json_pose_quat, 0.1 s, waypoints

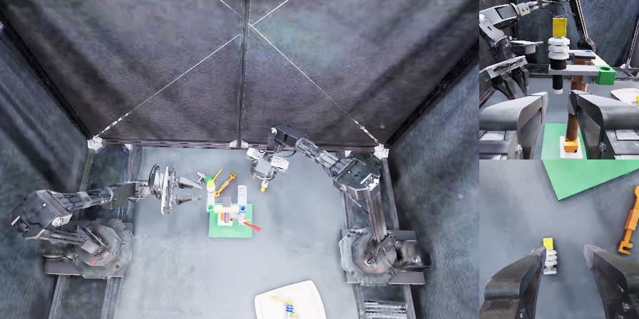R 257 -80 88, -47 21 -86, 34 94 4, 40. L 153 133 219, 0 -100 -1, -100 0 4, 24. Camera -214 17 1256, 43 -1 -90, 2 -100 3
{"right": {"position": [0.257, -0.080, 0.088], "rotation": [0.258, -0.158, -0.951, -0.066], "gripper": 0.040}, "left": {"position": [0.153, 0.133, 0.219], "rotation": [0.507, 0.514, -0.493, 0.486], "gripper": 0.024}}

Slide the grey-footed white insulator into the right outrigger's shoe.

{"right": {"position": [0.298, -0.114, 0.073], "rotation": [0.168, -0.159, -0.972, -0.037]}, "left": {"rotation": [0.506, 0.517, -0.492, 0.484], "gripper": 0.023}}
